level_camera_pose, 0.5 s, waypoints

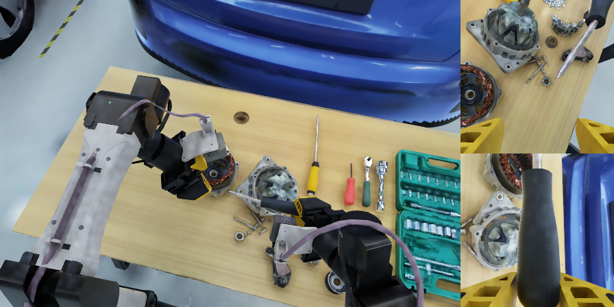R 136 595 193, -37 54 76, 16 -77 62, 25. L -54 565 253, 59 80 -6, 19 -21 -96, 52. Camera 824, 0 88 48, 100 0 0
R534649298463554576516423562025 L487641313559580494519479404052

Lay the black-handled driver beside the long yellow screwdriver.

R545655305480561576551440562000 L483641317559581496520481404053
